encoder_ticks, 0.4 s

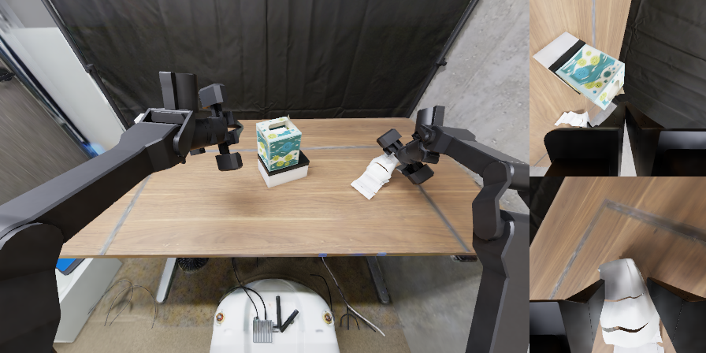R joints -16 136 118 -35 -1 44, 584 -417 86, 58 -15 -80, -72 -54 -43, 42. L joints -10 102 89 -12 20 -106, 518 101 275, 78 -48 -40, 54 17 83, 0. Camera 85 40 545, 69 0 -72, -2 -100 -1
1863,3600,3396,1650,2036,2546,42,1938,3210,3057,1912,2277,840,0

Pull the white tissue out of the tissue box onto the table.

1841,3697,3531,1598,2042,2561,0,1938,3210,3057,1912,2277,840,0
